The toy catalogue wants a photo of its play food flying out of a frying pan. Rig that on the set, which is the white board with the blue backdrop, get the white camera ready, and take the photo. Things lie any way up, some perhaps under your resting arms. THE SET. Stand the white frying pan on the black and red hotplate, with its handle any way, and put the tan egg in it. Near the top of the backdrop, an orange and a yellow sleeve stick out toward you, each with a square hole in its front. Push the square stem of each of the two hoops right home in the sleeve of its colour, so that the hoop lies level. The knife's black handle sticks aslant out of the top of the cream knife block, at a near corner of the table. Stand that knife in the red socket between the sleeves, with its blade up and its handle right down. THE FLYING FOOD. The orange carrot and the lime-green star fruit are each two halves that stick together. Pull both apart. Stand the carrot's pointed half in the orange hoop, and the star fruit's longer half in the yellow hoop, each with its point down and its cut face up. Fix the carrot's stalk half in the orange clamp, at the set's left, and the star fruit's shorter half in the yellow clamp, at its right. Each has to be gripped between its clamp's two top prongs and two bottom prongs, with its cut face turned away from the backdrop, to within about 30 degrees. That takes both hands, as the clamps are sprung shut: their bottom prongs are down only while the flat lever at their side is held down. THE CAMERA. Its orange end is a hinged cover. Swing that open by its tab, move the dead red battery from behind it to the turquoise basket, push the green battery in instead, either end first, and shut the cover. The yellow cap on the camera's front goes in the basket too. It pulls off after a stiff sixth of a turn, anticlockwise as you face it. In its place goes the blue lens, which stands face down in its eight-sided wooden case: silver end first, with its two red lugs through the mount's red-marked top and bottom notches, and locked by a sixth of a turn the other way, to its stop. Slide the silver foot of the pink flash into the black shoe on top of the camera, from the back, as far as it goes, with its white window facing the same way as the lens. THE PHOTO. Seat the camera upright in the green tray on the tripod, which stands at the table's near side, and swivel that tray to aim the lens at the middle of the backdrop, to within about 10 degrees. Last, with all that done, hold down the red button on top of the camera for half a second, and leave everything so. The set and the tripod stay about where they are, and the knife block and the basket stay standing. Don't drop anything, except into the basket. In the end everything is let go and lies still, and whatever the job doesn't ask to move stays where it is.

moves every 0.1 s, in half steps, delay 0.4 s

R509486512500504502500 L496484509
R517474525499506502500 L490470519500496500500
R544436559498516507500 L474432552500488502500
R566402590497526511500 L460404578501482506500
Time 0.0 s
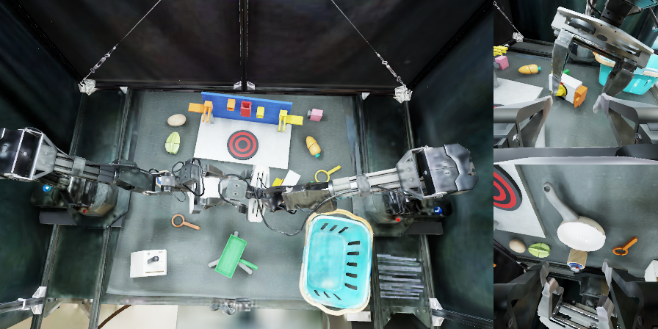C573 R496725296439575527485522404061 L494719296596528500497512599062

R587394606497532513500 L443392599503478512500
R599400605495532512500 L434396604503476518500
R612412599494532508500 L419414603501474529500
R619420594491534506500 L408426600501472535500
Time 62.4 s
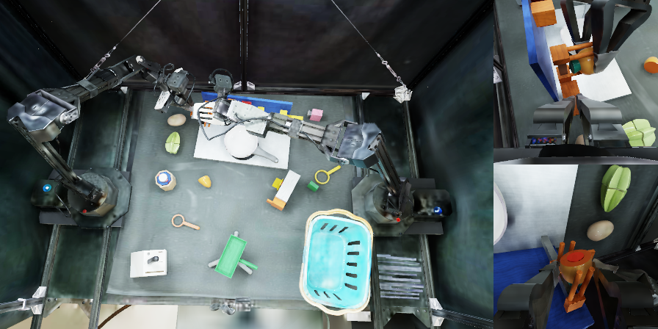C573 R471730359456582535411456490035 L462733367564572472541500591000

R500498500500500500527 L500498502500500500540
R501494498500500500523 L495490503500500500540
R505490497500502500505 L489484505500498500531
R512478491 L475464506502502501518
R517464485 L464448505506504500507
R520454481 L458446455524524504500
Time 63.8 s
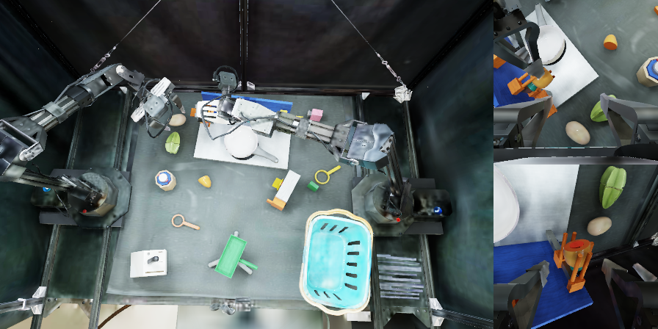C573 R475723356456582536410456491061 L449722346546586478576475560061

R506486490 L470584471508556531500
R504488491 L476580477503548528500
R504488491 L479572481501544527500
R504488491 L482562486500534523500
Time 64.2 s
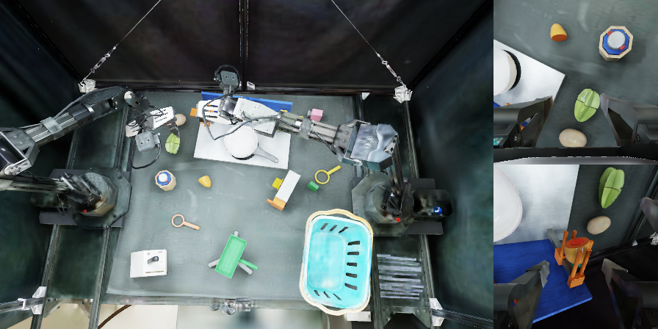C573 R476722356456583536410456491061 L442733336523595479596481518061

R504488491 L482554486497528519500
R504488491 L486542487498522515500
R502488491 L489532490497516511500
R502492493 L494520491498510507500
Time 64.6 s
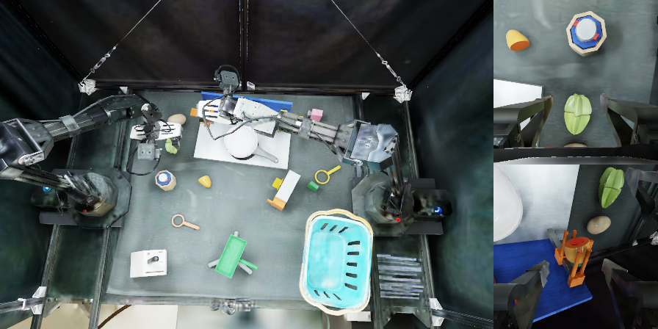C573 R476722356456582536410456491061 L439744334504597478600494493061

R502492493 L494516493500506506500
R505494495 L494512493499506504500
R502492493 L494512491499504504500
R503492495 L494512491497504505500
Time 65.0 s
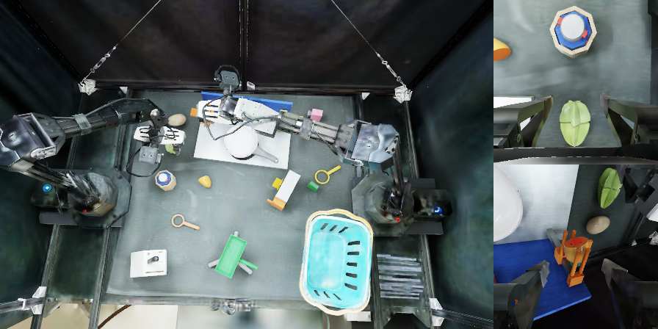C573 R476721355456582536411456491061 L438748333498597477599499485061

R502492493 L494512491497504505500
R502492493 L496510493
R502490493 L494510493
R503498495 L494510493
L494510493
L496510493
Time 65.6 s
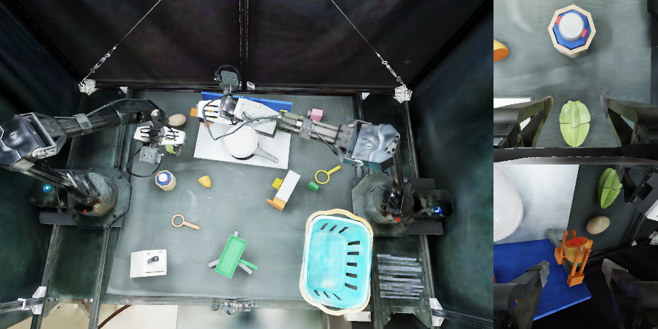C573 R476721355456582536411456491061 L438748333497597477599499485061

L494510491
L496510493
L496510493
L496510493
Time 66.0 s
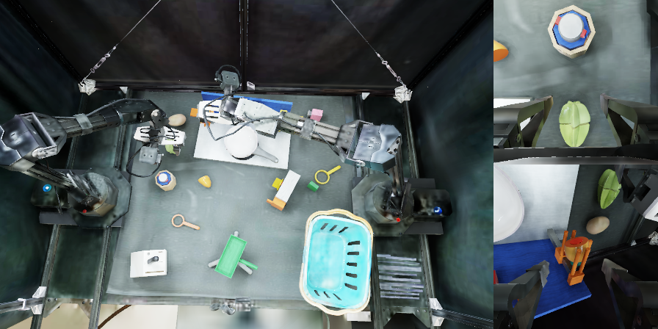C573 R477720355456582536411456491061 L438748333497597477599499485061

L496510493
L494510493
L496508493
L497506495
L495504495
L497504497
L497504497
L497506497
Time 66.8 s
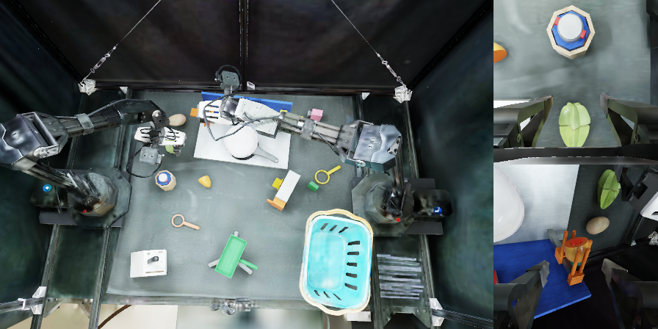C573 R477720355456582536411456491061 L438749333496597476599500484061

L497506497
L497504497
L497504497
L499508502
L499512504
L501518512
L505522519
L504526526
L503526528
L501526529
L501526527
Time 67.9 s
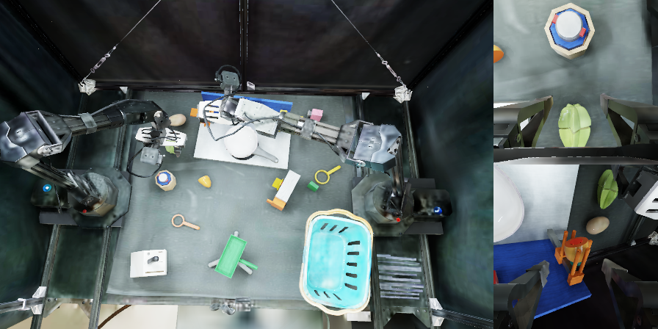C573 R477720355456582536411456491061 L438751334495597476598501482061

L500524525
L500520523
L501514518
L500510515
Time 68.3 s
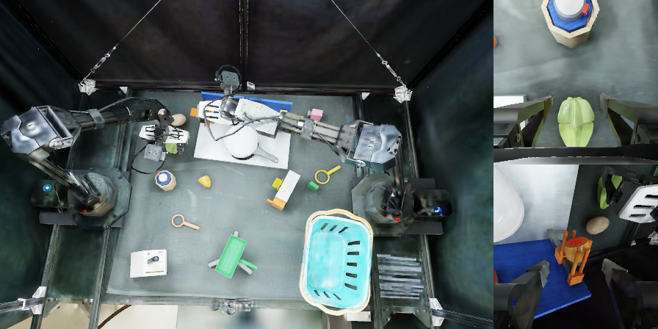C573 R477720355456582536411456491061 L439756338495597476598501482061

L498506509
L498504507
L498502507
L497502505
